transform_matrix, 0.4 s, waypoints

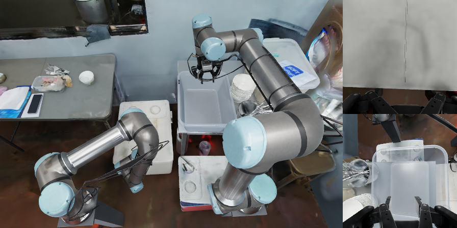R 499 -250 1083, -8 -20 -98, 6 98 -21, 50. L 332 162 348, 10 2 -100, 0 -100 -2, 87. Camera -160 -40 1799, 55 -2 -84, -5 -100 -1
right matrix: -0.995 0.060 -0.080 0.499 0.075 0.976 -0.202 -0.250 0.066 -0.207 -0.976 1.083; gripper: 0.050
left matrix: 0.995 0.003 0.096 0.332 0.002 -1.000 0.020 0.162 0.096 -0.020 -0.995 0.348; gripper: 0.087

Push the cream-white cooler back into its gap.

right matrix: -0.995 0.060 -0.081 0.499 0.076 0.976 -0.202 -0.250 0.067 -0.207 -0.976 1.083
left matrix: 0.994 0.006 0.108 0.379 0.005 -1.000 0.013 0.158 0.108 -0.012 -0.994 0.351; gripper: 0.088
